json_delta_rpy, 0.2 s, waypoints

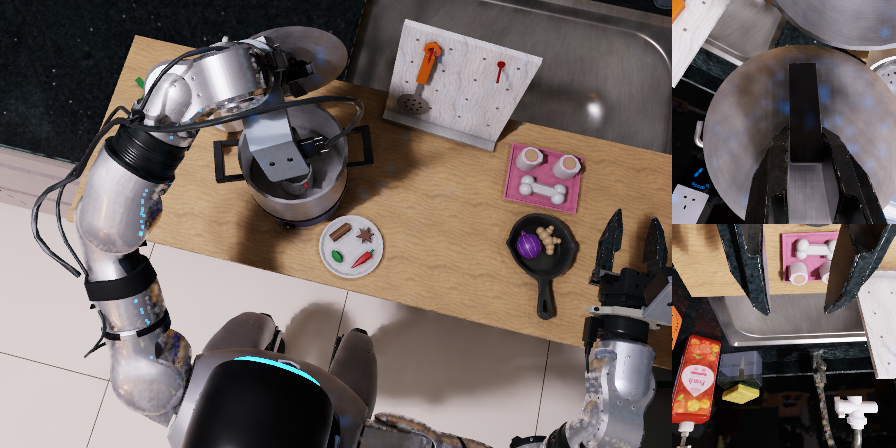R 319 -328 217, 100 5 -1, -5 100 1, 36. L 372 103 245, 54 -5 -84, -43 84 -33, 18. Camera 66 -52 848, 24 7 -97, 29 -96 0

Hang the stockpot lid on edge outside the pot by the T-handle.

{"right": {"position": {"x": 0.1, "y": 0.0, "z": 0.0}, "grip": 0.47}, "left": {"position": {"x": -3.3, "y": 4.9, "z": -18.6}, "rotation": {"roll": 6.4, "pitch": 3.1, "yaw": -3.1}, "grip": 0.00}}
